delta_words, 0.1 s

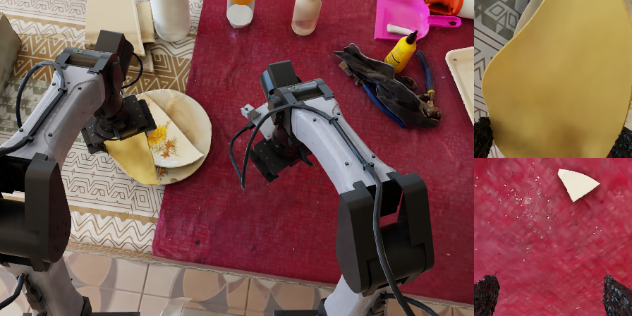R 127 833 324, 0 100 -1, 81 0 59, 73. L -177 822 364, 5 100 -1, 91 -4 42, 81. Camera 903, 5 93 37, 100 -5 0

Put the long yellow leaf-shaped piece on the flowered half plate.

R right 38 up 13 away 10 tipaway 5 cw 3 tipleft 2 close 2 L right 26 up 11 away 27 tipaway 6 ccw 8 tipleft 1 close 7
